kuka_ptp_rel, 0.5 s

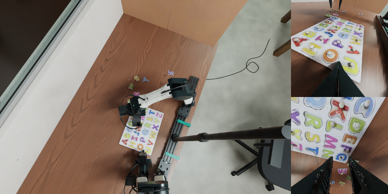R joints 36 110 77 -55 1 -78, 290 -50 73, 2 2 -100, 91 41 3, 37. L joints 26 94 9 -12 62 89, 155 165 19, 34 -81 -47, -89 -44 13, 0. Camera 166 119 1115, 11 -27 -96, -92 -39 0

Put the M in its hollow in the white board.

R: PTP_REL {A1 -8.28, A2 0.92, A3 -1.84, A4 2.88, A5 0.08, A6 5.08}
R: GRIP(37.2)
